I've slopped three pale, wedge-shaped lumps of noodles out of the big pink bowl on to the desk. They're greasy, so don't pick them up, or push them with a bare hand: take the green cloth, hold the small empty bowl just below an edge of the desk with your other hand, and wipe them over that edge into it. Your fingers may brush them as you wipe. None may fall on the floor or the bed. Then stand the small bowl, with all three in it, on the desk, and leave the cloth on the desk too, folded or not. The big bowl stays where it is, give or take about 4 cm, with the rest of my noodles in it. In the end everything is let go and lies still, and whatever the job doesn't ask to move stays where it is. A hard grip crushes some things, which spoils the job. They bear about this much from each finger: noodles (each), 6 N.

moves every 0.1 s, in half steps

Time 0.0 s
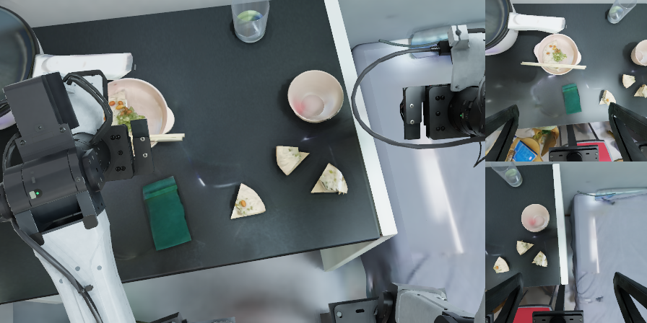C574 R567679318490589545599503515098 L448680303496587550599498511098

R483518505499486493493 L501516496499500499495
R469534511496472487493 L501530493494498497495
R449552519495454477488 L504552487493496496487
R439562523495442472491 L506558486494496497489
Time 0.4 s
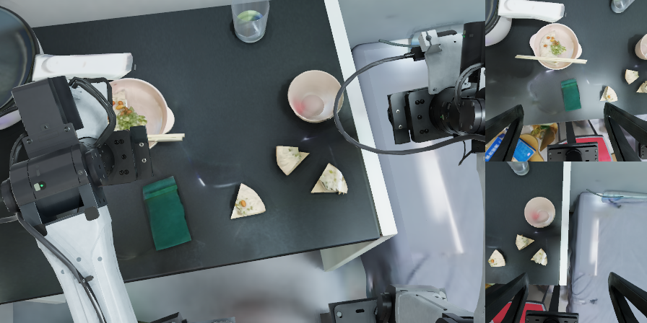C574 R561685320489591541595498530085 L449688301498590544599497511086

R435572525493436467486 L506574477490494496482
R437574525493434465490 L506584475489492494487
R437572525493432465487 L507592473487490493481
R437570525493432465491 L507594473487490493486
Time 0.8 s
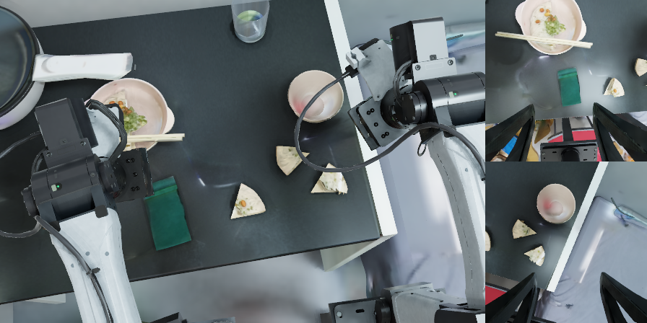C574 R549698325490594532578487561067 L451705297501594535599493514061

R437570525493432465486 L506594475487490493480
R437572525495432463490 L506594475487490493486
R439572526495430463486 L506596477489490494482
R440574525493430465490 L504596482489490494488
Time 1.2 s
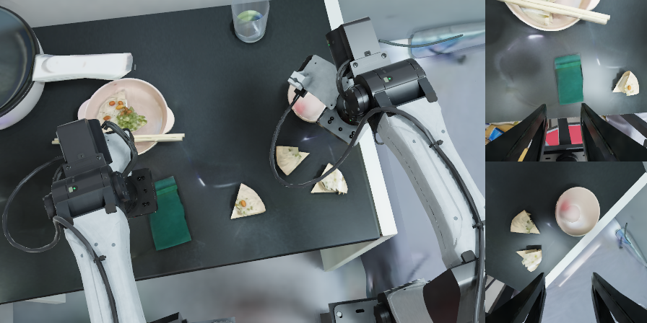C574 R537710330496597525548480585048 L452723292504596526598491519035

R449576525495432466487 L503594486492492497494
R456580526493434467492 L502596490496494499500
R470588527496452476500 L500586492
R477596528499472484500 L500574492
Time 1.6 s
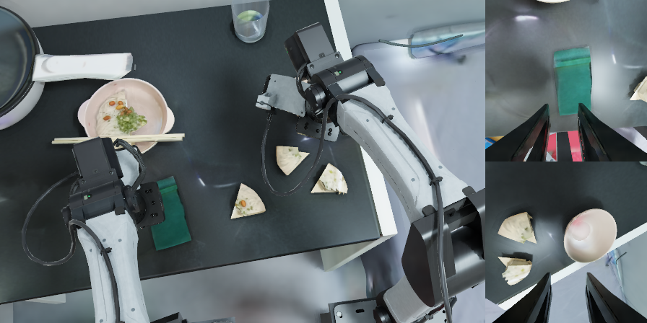C574 R529724336502598522519478596038 L453738291505597524597490521032

R490580518499486490500 L499552496
R494562511497492494500 L500538497
R496532507500494497500 L497520500
R496514504 L497510500
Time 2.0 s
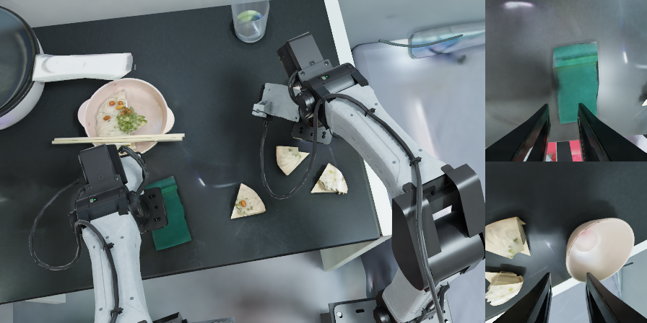C574 R528733337504598521516479596038 L453744290505597523597490521032

R496506501 L497504503
R497504503 L497502503
R497504503 L497502503
R496504501 L497502503
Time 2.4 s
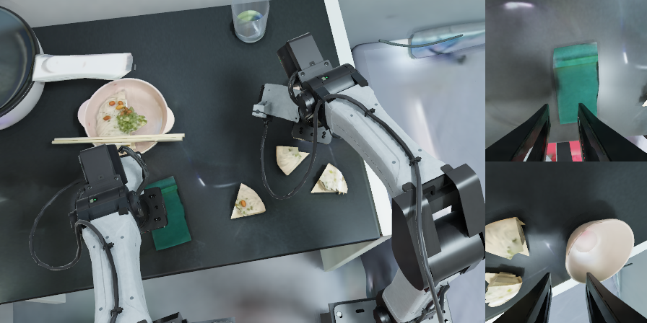C574 R528733338504598522515478596038 L453744290505597524597490521032

R497504500
R497504500
hold
hold
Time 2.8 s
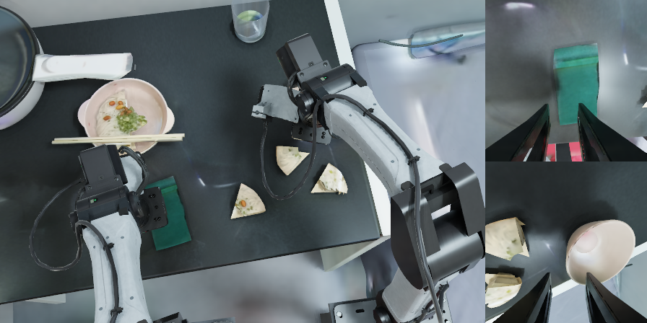C574 R528734338504598521514478597038 L453744291505597524597490522032

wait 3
R501510501 L500522497500498500500
R504520504 L500540494500496500500
R506520500 L500536489
R507524501 L500532489
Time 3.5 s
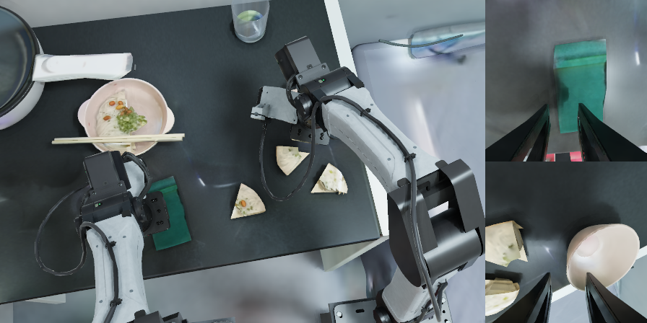C574 R528736338504597522514478597038 L453750290505597524597490523032

R506524506 L497528497500496500500
R507522504 L499528496
R508524503 L500524494
R510520504 L497518497
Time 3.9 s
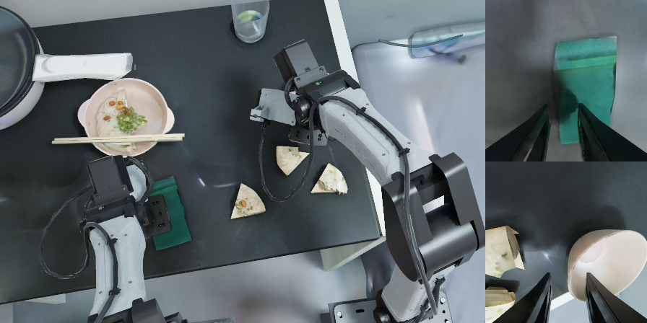C574 R527740339504597522513477597038 L453754290505597524597490524032

R508520506 L499514499
R510518504 L499512499
R510516504 L499508499500498500494
R510516504 L499504499500498500494
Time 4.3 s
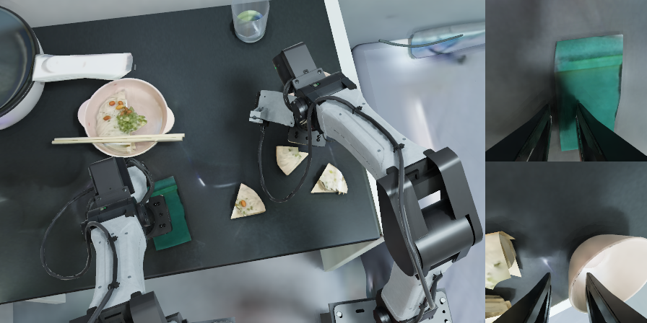C574 R527743340504597522512477597038 L453756290504597524596490524028

R510514504
R510508502497502500491 L499502496500500500494
R511504500497502500491 L499502496500500500494
R510502502499502501484 L499502496500500500492
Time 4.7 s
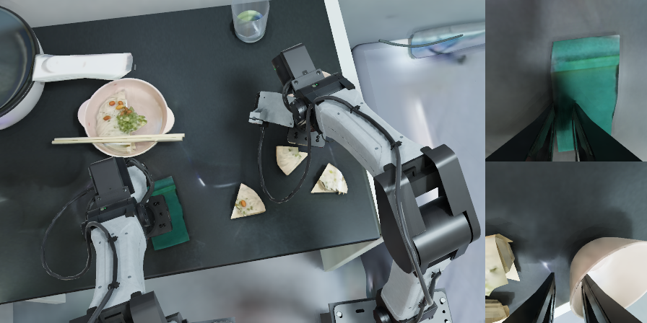C574 R527744340504597522512478597026 L453756290505597525596489524020

R510500502499502501488 L499502496499500501495
R510502502499504501485 L497502494499500501492
R507500501499502501490 L499502496499500501494
R506500500500502500488 L499504496499500501493
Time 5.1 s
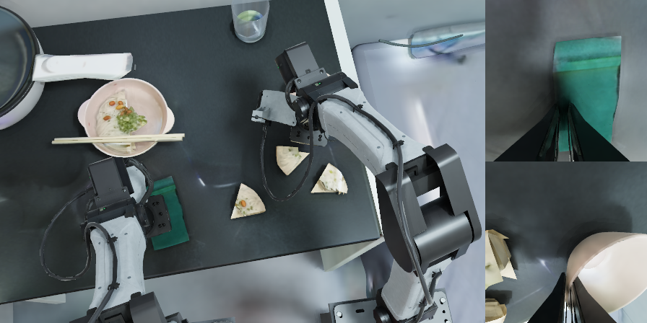C574 R528744340504597522513478597005 L453756290504597525596490525011

R501500499500500500492 L501504496497500500495
L503506494499502499490
L501506496499502499491
L503506494499502499492
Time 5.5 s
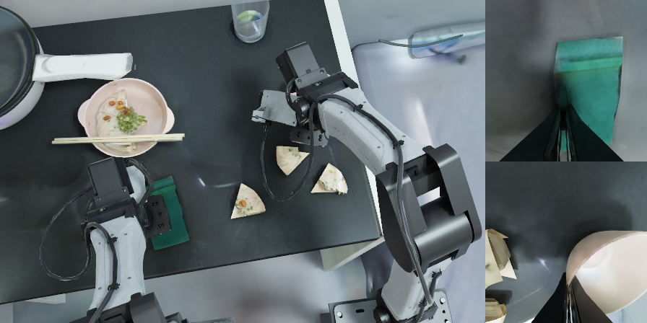C574 R528744340504598522513478597004 L452756290503597525596490525008

L503506494499500499492
L503506494
L503506494
L503506494
L503506494
L503506494
L503506494
R501476499 L503492494497504500492
R501450499 L503476494
R499418493 L503454497499508501492
R493386496507500504496 L500430508503512503492
R481388469515494507496 L497406528511520506492
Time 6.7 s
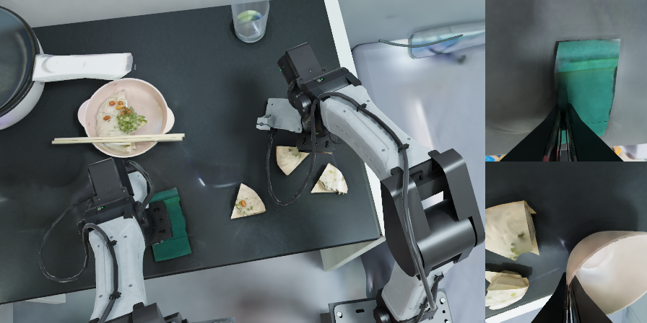C574 R531740334509599512512487598004 L454752285506598517597490524008

R472396443524488513496 L497392540515528510492
R470424398520484512496 L507386538514538511492
R475454368513484507496 L514382537514546511492
R478470363508486506496 L521392538515548513492
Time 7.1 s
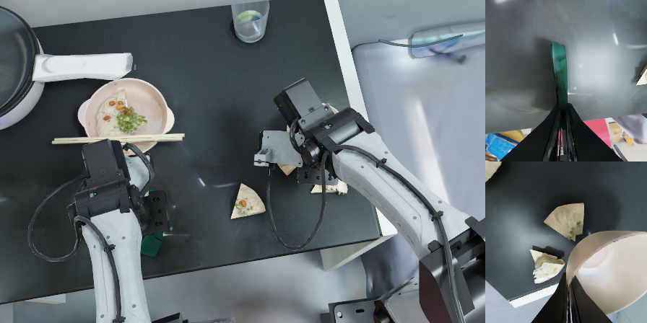C574 R528732315504598518501482598004 L455737287506598517599492508008

R482472364508488506496 L528406540515548513492
R483472368510490507496 L535428536514550511492
R485472370511492506496 L536442534514552511492
R486476371510494507496 L543456533514554511492
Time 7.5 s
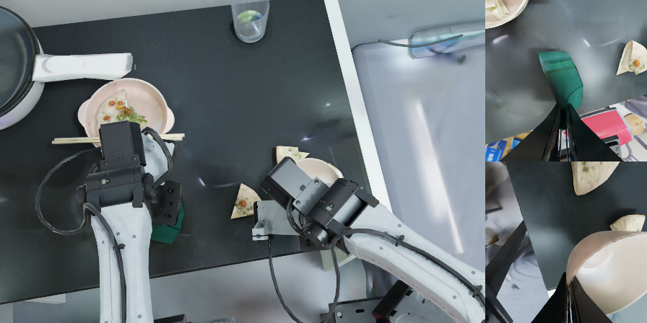C574 R526730289502598518487483598004 L461729292507598519598496483008

R485478373511498509496 L549464533514554511492
R484480375511500509496 L555472536514554511492
R484480378510504510496 L558476539514554509492
R487494401510508513496 L559480543514554509492
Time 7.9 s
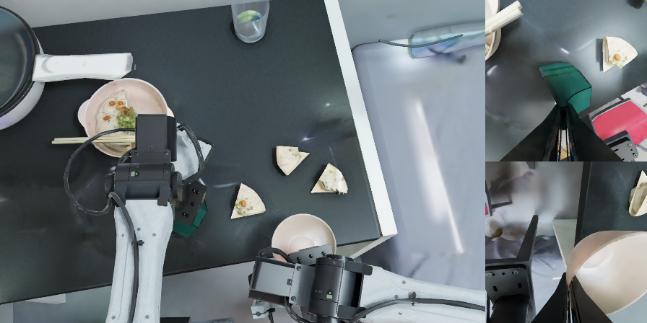C574 R523730265500598519473482595004 L469728295508598520590502456008

R488506419508510514496 L559482543514554509492
R492528446510514513496 L562482543514554509492
R492544463510516510496 L562480543514554509492
R490564484511516509496 L565480543514554509492
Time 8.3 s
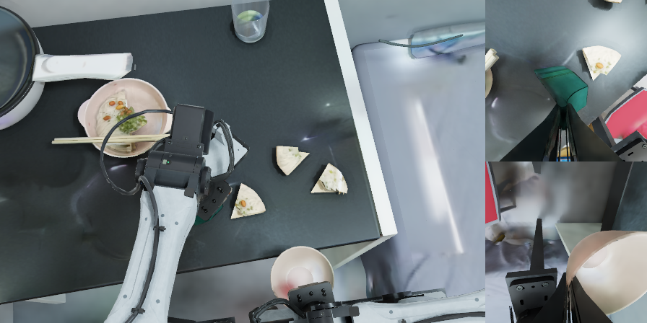C574 R523738254498598521474480594004 L479729299509597520575507434008

R492574497510514507496 L565480543515554507492
R494576506511510506496 L563480542515554507492
R494576508511508506496 L559480540515552507492
R494576508513504504496 L549478536514542506492
